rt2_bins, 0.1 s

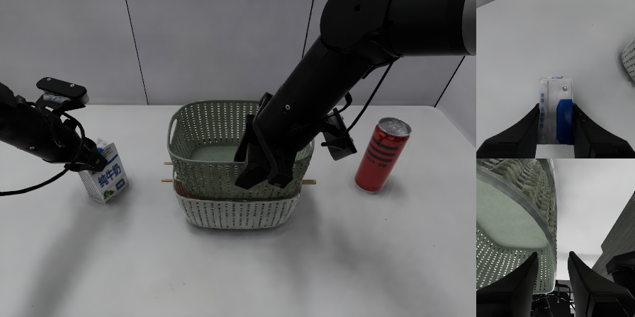R 286 -27 165, 4 46 -88, -100 -1 -5, 35. L 378 239 90, 44 -23 -87, -46 -89 0, 32. Camera 6 -13 446, 73 -1 -68, 0 -100 2

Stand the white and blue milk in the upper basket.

0 128 124 135 127 127 129 163 128 128 128 128 128 128 199
